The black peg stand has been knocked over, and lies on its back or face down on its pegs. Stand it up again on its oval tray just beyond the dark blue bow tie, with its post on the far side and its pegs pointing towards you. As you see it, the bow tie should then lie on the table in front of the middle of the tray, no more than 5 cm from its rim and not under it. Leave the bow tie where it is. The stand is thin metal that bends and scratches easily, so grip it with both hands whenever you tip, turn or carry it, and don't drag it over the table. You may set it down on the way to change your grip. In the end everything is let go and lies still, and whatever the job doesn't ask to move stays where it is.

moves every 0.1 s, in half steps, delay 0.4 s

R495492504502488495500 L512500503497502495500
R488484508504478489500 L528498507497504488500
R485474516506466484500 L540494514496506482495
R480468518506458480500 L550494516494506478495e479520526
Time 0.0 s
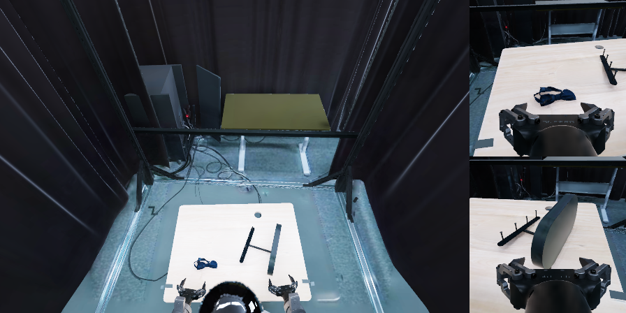C547 R546828343486558580599503515102e575754200 L440829341513559580599500484102e409751198

R479462526508452474489 L558492519491508473487e477526531
R471458527508446472489 L567494519490510469489
R468460531508444472485 L569494523492510469484
R466466532507444472491 L570496522491510467489
R465476537504444471488 L575498522490510465484e482538551
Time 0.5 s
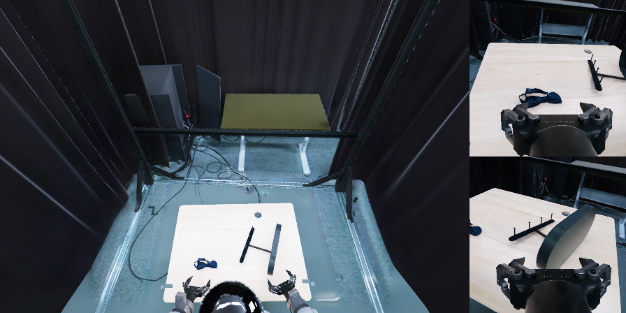C547 R542823345472558576591490541101e588753206 L449828343526560576597484480097e407754202

R463484542503444470492 L576500524489510463489e479538557
R460496550499444470488 L574502520488512466484
R460506555496444469491 L572502521488510466489
R460514564496446469487 L570500522491508467484
R460522564496446469491 L569502518490508469489e485528561
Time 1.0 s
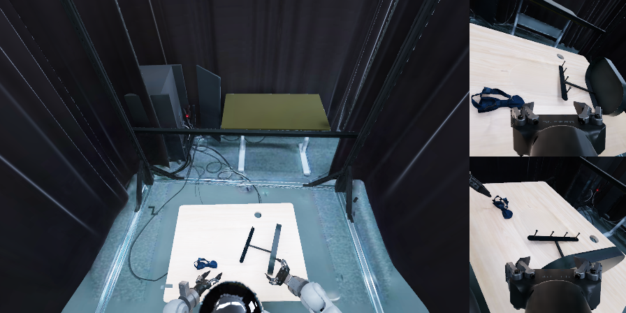C547 R533816352452565559554469578082e611752231 L468826348551554567584452475075e405763212

R455526564495446471488 L568504516489510472484e476524565
R454528562494446469492 L564504518491510473489
R458532560494448469492 L566502517491510471489
R459532558494448469495 L566504517488510470494e498524565
R463536549494446469500 L565502520488510470500e490522576
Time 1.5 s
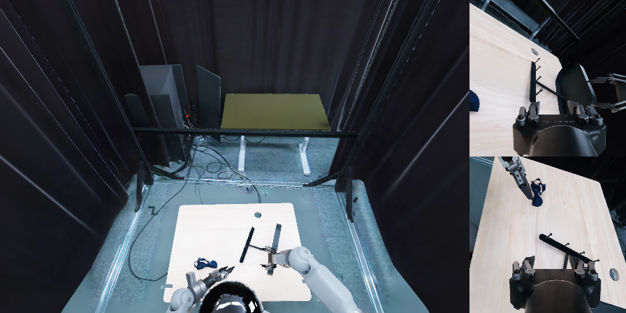C547 R522820364450581529500466594065e614758271 L487824353571541558563427474053e405773226

R463534547494446469500e424466637 L564506518488512470500
R468536540494448469500e426454627 L569504520486514467500
R475536536496446469500 L570504522485514465500e517524592
R479536526498452472500 L567506523485514465500e514518598
R480536518497456475500e426460573 L562512519485516469500
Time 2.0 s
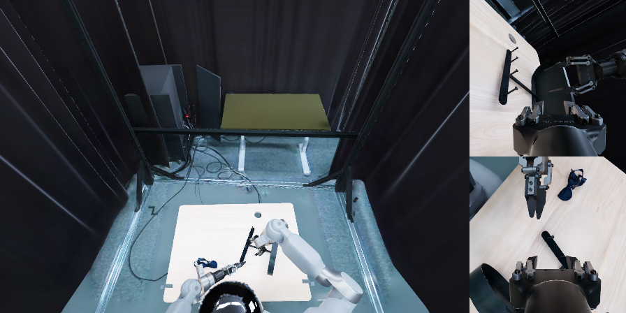C547 R511829376466594503447478582056e597760307 L505822358585523548538411476040e405779243

R486534511497462479500e439456563 L560512518484514472500
R494532516499466480500 L557508517486512476500
R497536508500476487500 L548508512490508483500e519500571
R496540502500484491500e467480523 L545506510492504488500e506496564
R502524499500494496500e486480518 L524512499
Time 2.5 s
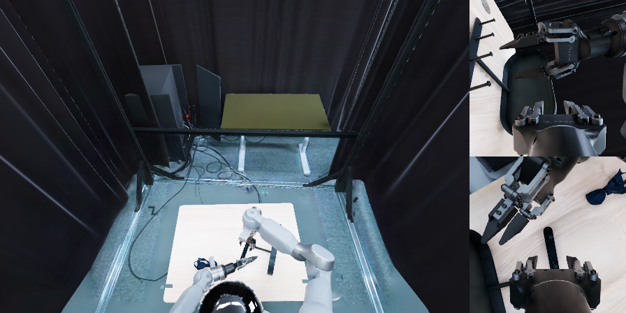C547 R504838381490599489413497550056e578751330 L522820363594499534505401484040e412785264

R509506505 L508508498
R503498505
hold
hold
hold
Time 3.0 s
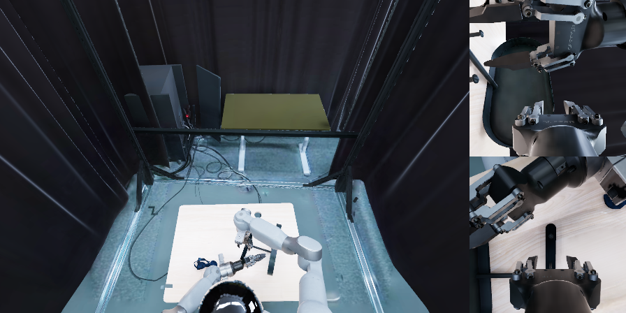C547 R503845382501599489407505535056e569747337 L532821366595490530492401491040e418786277

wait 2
R501518497 L517498498
R501536493 L536494496
R503548488 L550490494e509498522
R502548486e488500503 L549490496e503496530
R502540490499500498486e488492508 L539496494503504501481
R508530498501500497486 L531498496501502502481
R503514501500500500460 L517500498500500500465
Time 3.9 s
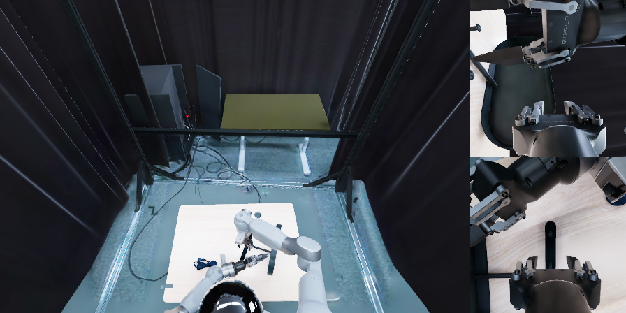C547 R503849382500599489407504536056e568747337 L537820366595490530492401491040e419786277

R501506497500500500460 L508498498500500500475e496496511
R498502496500498500467 L504502498500500500486e492496511
R498502496498498501478
R498502496498498501478
R498500496500500500478
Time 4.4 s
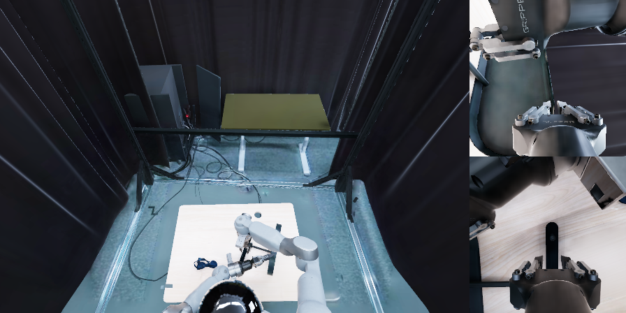C547 R504856381501599489407505536029e566747337 L544819365595490530492401491008e421786281

hold
hold
hold
hold
hold
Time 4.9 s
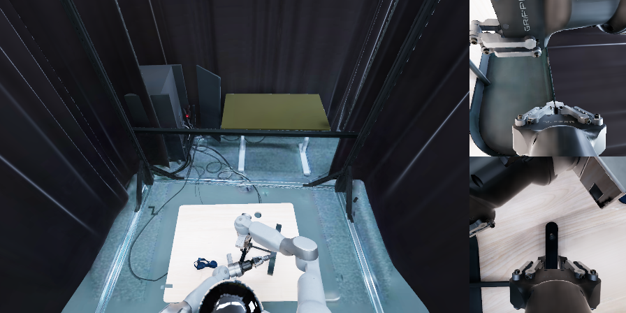C547 R504856381501599489407505536024e566747337 L544820365595490530492401491003e420785282

hold
R497484499 L500484500
R496470500 L499468498501502502498
R482450513508504507490 L488460497509504505498
R470438530517506512490 L477456498517506507497e444480522
R455434540527510518490e544470503 L467472496527508514497e433470532
R446436548533512522490e544474499 L459486493534512519497
R443438547535512523490 L453498494535514521497
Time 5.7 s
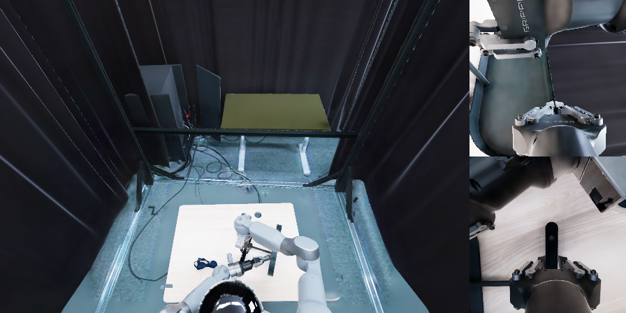C547 R503853380500599489407504536024e568746337 L544818364596492528494401490003e417784282

R439438545536512525490 L448502494535514523497
R436436542535512527490 L442506499535512523498
R437438539535512527490 L437508499534514524498
R438436541534514528490 L432510506534514526498
R438434541534514528490 L427510511534514526498
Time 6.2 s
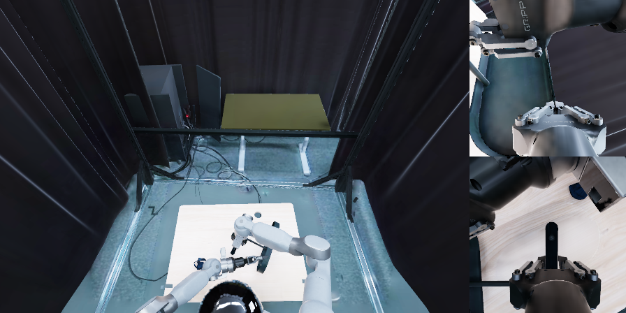C547 R490839390483597515413478543024e577743336 L534816362598503518509407465003e403778288

R443438543534514528490 L429514519532514525498
R444440545532514529490 L428516526530514526498
R456444548532514529490 L434520534531514527498
R465446548533514531490e496548464 L439522538531514527498
R480454545531514532490e500556453 L447528541532514529498
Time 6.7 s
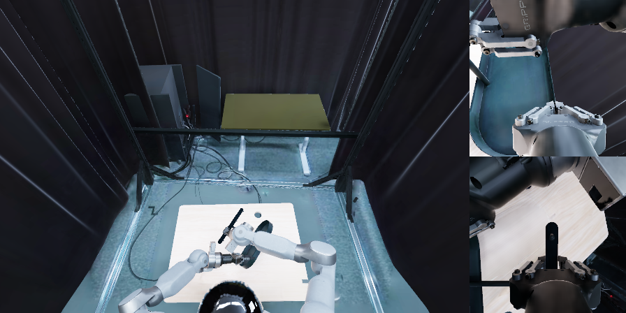C547 R474824400464581546428445541024e582747331 L517822363597523509524426437003e389768294

R489460541529514533490 L453532540530514530498
R499466536527514534490 L458534542528514531498
R504468531527512534490 L458536542526514532498
R507476523525512534490e483566428 L457538536525514533498
R507480519524514537490e472570423 L453538531523512533498e501486520
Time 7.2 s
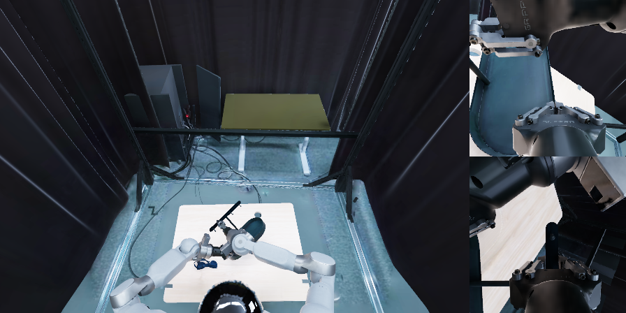C547 R465810412453550573455416529024e581759321 L498832373586550507531457415003e383758302

R508492512519514535490 L454538524517512532498e501488515
R509494509517512532490 L457532521517512530498
R508496507516510528490 L463526520515510526498
R506504504513510523490e457536456 L468526516512510521498
R504514503510506515490e459528466 L480528510507508514498
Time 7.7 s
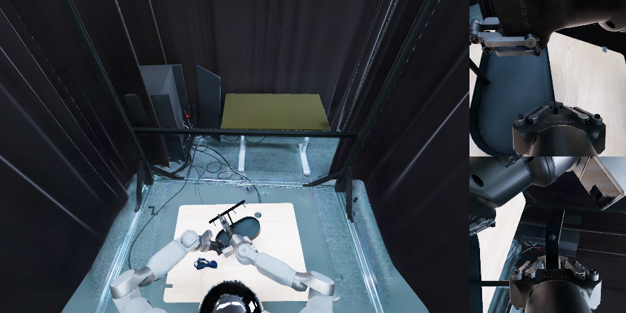C547 R467805418451520585483402514024e579772308 L487843381570571510529483406003e383754308

R502524504507504510490 L490532507504504509498
R499514503 L497518504
R496502500
R496492500 L504494503
R496490500 L504494505
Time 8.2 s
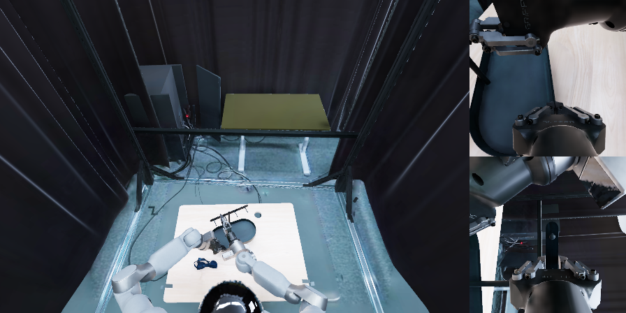C547 R469809419456501590505400504024e570780297 L478852385555583512523499403002e384752311

R496490500 L504494505
R496492502 L504496503
R496492500 L504496503
R496494500 L503496501
R496494500 L503496501
R496496500
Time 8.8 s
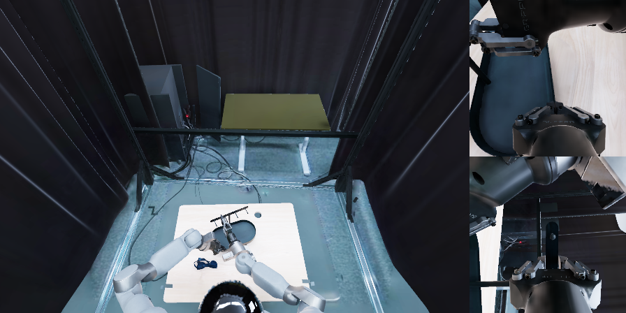C547 R469809419457501590505400503024e569781297 L478853385555583512523499403002e385752312

R496496500
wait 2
R497508499 L502510499
R497518499 L502520499
R496522497 L503522496
R498520496 L500520496
R498512496 L502514495
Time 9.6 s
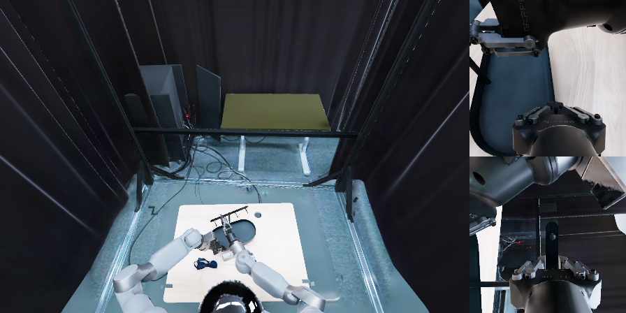C547 R469809419457500590505400502024e568781297 L478853385555583513523500403002e385752312

R498508496 L502508495
R498504496 L500506496
R498504496 L500506496
R498504496 L500506496
R498504496 L500506496
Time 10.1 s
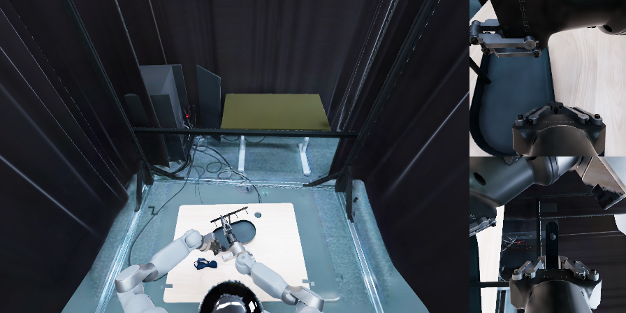C547 R469812419457499590505400502024e567781297 L478856385555582513523500403002e386753312

R496502497 L501504497
R496502497 L501504497
R497506499 L501508497
R497510499 L501512497
R498510496 L501510497
R498508496 L502508495
R498508496 L501508493
R498508496 L501508493
R498508496 L501508493
R498508496 L501508493
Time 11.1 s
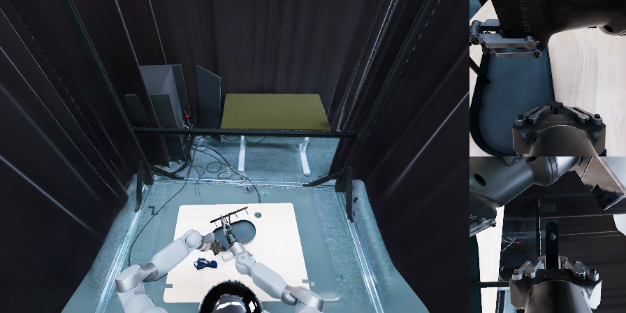C547 R469812419457499590506400501024e567781297 L478856386555582513523500403002e386753312

R498508496 L501508493
R498508496 L501508493
R498508496497500499533 L501508493
R498508496497500499533 L501508493
R501510497497500499528 L499508494
R510514502497502499510 L495508494
R511512504 L495508494
R508508503 L495508494
R506502504 L496506495
R505502502 L496506495
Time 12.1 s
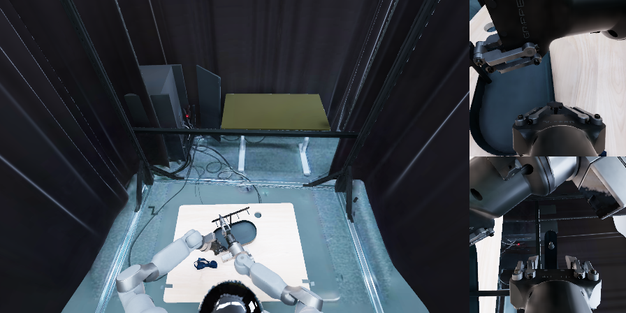C547 R467812418456499590506400502054e566781297 L479856386556582513523500403002e387754312

R514500489 L496506495
R525498474 L496504495
R544500472500492500500 L496504497
R556498478502484499500 L496504497
R580498499502474499500 L496504497
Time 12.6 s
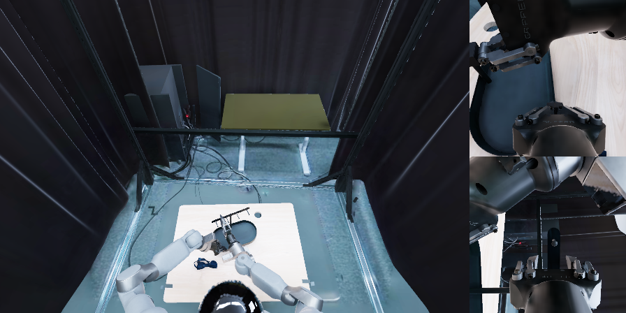C547 R469813418456500590506400502054e568781296 L479856386556582513523500403002e387754312

R585496515503468501500 L496504497
R591494541504468500500 L496504497
R582500550504468500500 L496504497
R565502557504474498500 L496504497
R551508560501480497500 L496504497
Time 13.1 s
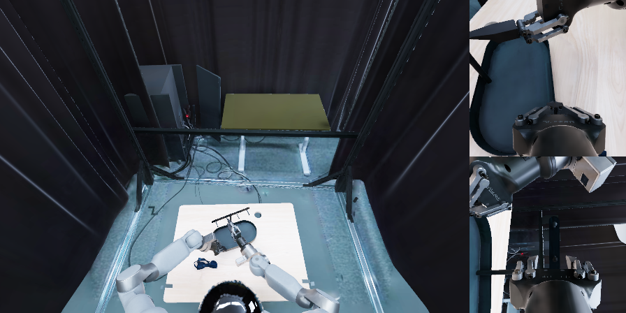C547 R481814413443500582506400504054e582777294 L479856386556582513523500403002e387754312

R522506554501488497500 L496504497
R505502551502494499500 L496504497
R485500534500496500488 L496504497
R484500527500500500488 L496504497
R486500511500500500460 L496504497
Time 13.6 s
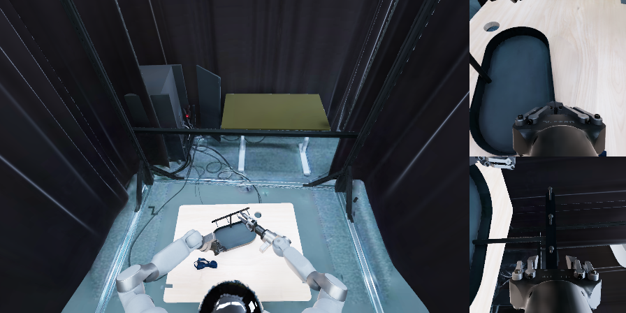C547 R497814425425498566506400503054e588768306 L479856386556582513523500403002e387754312

R490500503500498500460 L496504497
R496500500500498500466 L496504497
R496500500500498500478 L496504497
R496500500500500500478 L496504497
R496500500500500500478 L496504495
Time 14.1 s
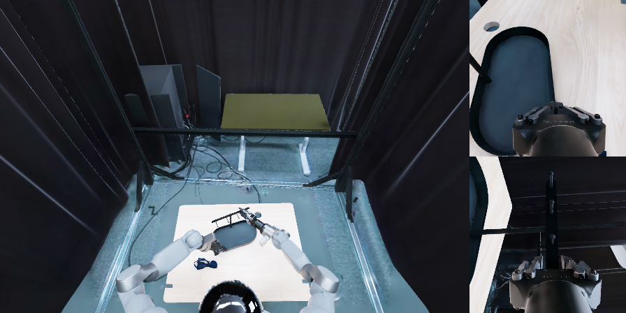C547 R496814432424497565506400503029e582767312 L479856386556582513523500403002e387754312

R496500500 L496504495
L496504497
L496504497
L496504497
L496504497
L496504497
L496504497
L496504497
R497486499 L497488499
R499472498 L500472500
R489454496502502499490 L487458500500502500499
R481440498504506503490 L472446507504506498499
R458452491504510503490 L441460506504510498499
R445470487504514503490 L421478502504514498499
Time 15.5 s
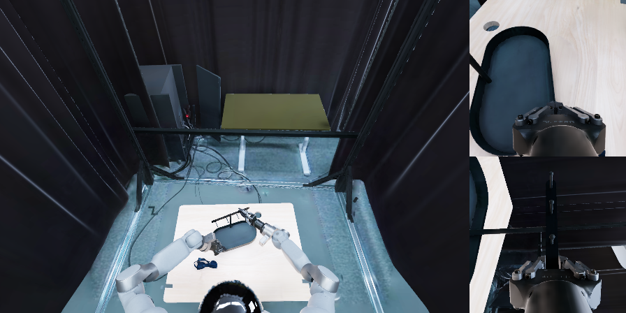C547 R495814431424499565505400504024e583767312 L478856385555583512523499403002e386753312

R432482479504516503490 L402492500502516499499
R427486477502518504490 L394494502502516499499
R424484476502518504490 L395494504502516499499
R424484476502518504490 L393494505503516501499
R430482478504516503490 L403494507503514501499
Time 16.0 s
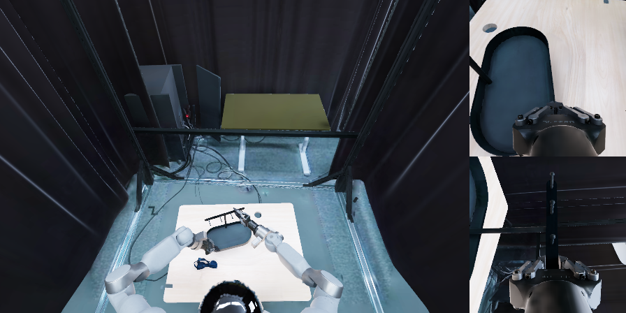C547 R486808428429499571504400503024e584769307 L466849382557582507514499401002e379747310

R434484478504514503490 L411496505503512501499e492496493
R443486483502512504490 L424498508503510501499e498502496
R451490486501510502490 L433500508502508499499
R468500493503506501490 L457510512
R483510497 L475522512503502501499
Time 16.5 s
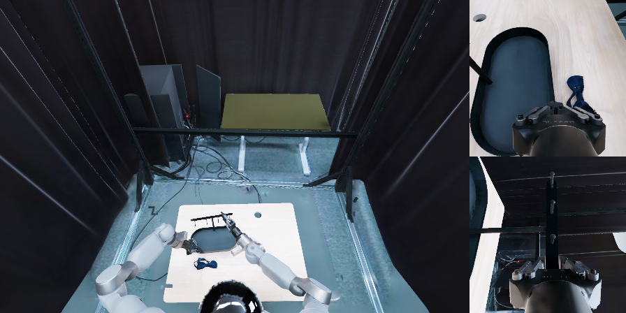C547 R468808422441499581505400502024e574776303 L441849380557582498498499400002e374742308

R496506502 L490514511
R496496502 L494502510
R497486504 L496494511
R499486503 L497494512
R499486503 L497494512
